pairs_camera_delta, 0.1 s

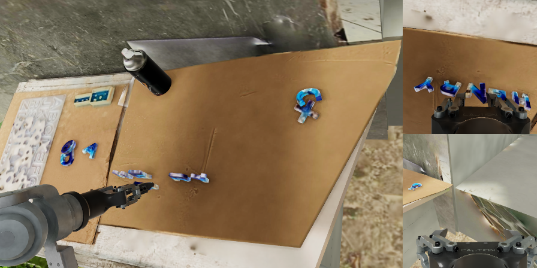R 545 71 265, 2 -44 90, 84 -47 -25, 101. L -125 112 794, 53 -12 84, -83 15 54, 39. Camera 704, -44 -38 -82

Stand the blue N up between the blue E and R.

L: position x=+4 y=-3 z=+2 rotation rx=+1.5 ry=-1.0 rz=+2.7 grip=-10
